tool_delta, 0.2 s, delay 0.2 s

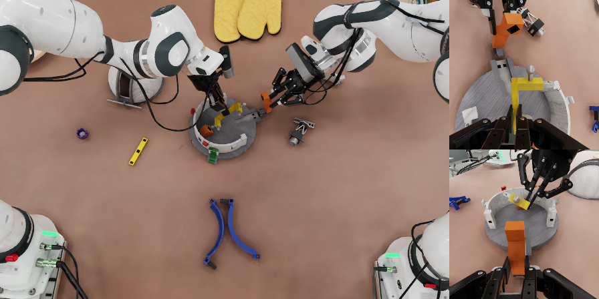R 143 1025 588, -73 60 -33, -40 2 92, 24. L -2 1014 548, 43 83 -35, 6 -41 -91, 8. Camera 1090, 0 92 38, 100 0 0

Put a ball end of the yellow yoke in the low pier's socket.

R504501505500500500476 L498500498500500500492
